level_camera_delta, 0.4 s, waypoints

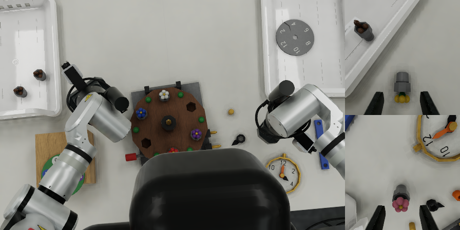R 276 1114 177, 0 100 -1, -64 -1 -77, 48. L -248 1122 281, -36 81 47, 79 0 61, 49. Camera 1181, 0 98 19, 100 0 0

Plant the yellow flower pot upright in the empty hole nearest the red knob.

R500500500500500500501 L496539505500503500501
